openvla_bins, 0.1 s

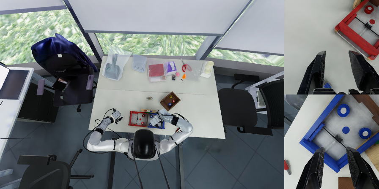R 134 223 1016, -10 49 87, -60 -72 34, 33. L -183 183 1024, 55 -17 82, 61 75 -25, 37. Camera 1122, 1 -32 -95

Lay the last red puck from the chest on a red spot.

137 121 128 133 133 133 99 128 128 128 128 128 128 115
